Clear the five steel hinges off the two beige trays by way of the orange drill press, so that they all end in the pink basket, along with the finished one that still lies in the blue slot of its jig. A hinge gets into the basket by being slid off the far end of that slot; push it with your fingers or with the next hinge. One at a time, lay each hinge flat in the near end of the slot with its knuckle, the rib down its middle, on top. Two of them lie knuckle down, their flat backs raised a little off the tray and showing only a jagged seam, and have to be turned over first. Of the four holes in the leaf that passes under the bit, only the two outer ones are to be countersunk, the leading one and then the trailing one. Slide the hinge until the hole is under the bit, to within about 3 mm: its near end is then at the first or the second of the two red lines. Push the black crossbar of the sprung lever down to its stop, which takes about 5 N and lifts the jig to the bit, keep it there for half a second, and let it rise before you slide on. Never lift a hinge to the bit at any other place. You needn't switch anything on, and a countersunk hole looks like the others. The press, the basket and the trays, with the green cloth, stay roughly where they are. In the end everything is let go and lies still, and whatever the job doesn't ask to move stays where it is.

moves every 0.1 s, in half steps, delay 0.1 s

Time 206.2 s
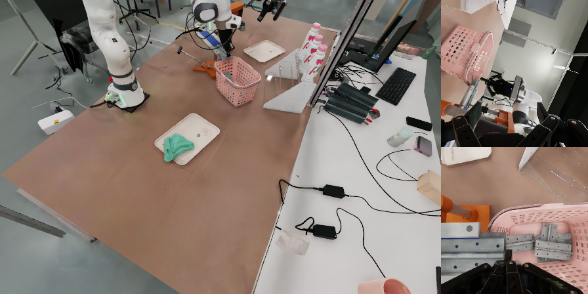C554 R519664534522597513551500414000e401549495 L568627593458500409531406486088e520551706

R458462470500502500500
R443466475498504501500
R433480487497508499500
R433486491497510499500
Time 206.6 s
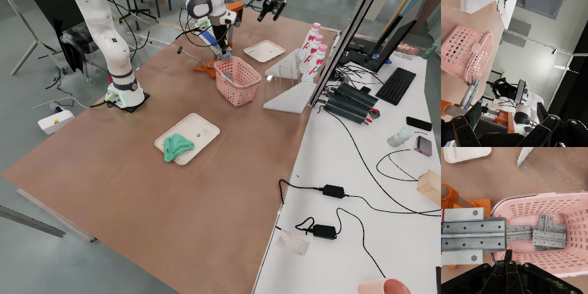C554 R510657529523597513549500413000e392546488 L568627593458500409531406486088e520551706

R435490500499510498500
R437488508499510498500
R441492525499510498500
R442496536497510499500
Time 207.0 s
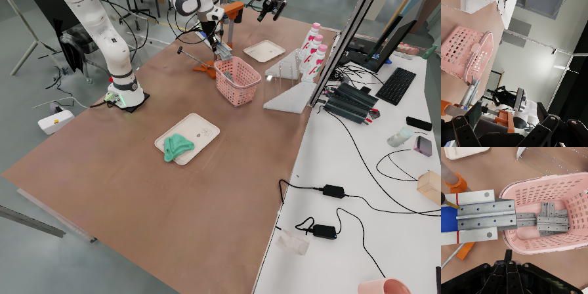C554 R496654530524596510542499409000e380545481 L568627593458500409531406486088e520551706

R447498538497508499500
R450500539497510499500
R452504542497510499500
R456508545497510499500
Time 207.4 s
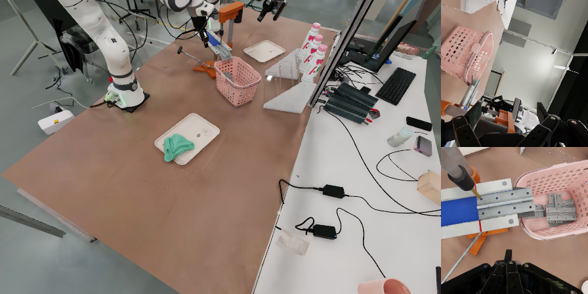C554 R485654539526596507536498407000e374545479 L568627593458500409531406486088e520551706

R458508546499510498500
R457508544499510498500
R456510547499510498500
R455512548497510499500
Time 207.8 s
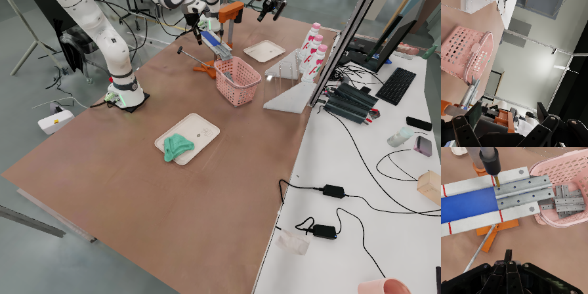C554 R475656550527596505529497404000e371545481 L568627593458500409531406486088e520551706

R455512548497510499500
R456514547497510499500
R456516545499508498500
R454518541499510498500
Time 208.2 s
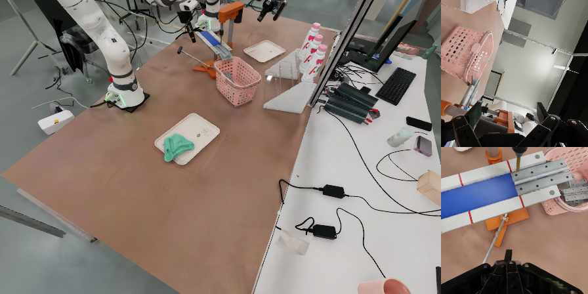C554 R465659560528596502522495403000e370545483 L568627593458500409531406486088e520551706

R451518541499510498500
R453522540497510499500
R452528538498510501500
R454528537498510501500
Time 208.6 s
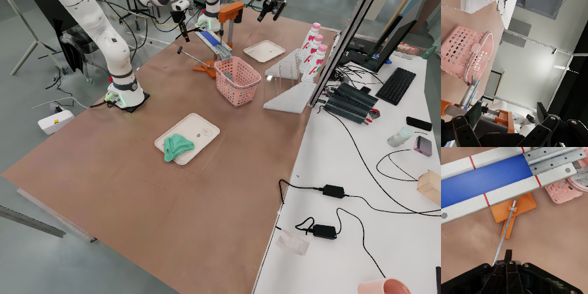C554 R454663568529596499515494401000e370545486 L568627593458500409531406486088e520551706

R456532533499508498500
R458536532499508498500
R461546524
R468552516
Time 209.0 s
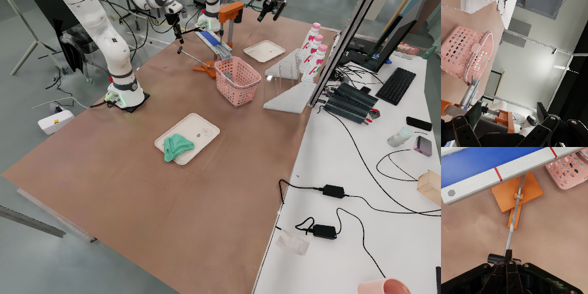C554 R444671574529596496509494401000e372545491 L568627593458500409531406486088e520551706

R475554508
R474556506
R477560507
R480562505
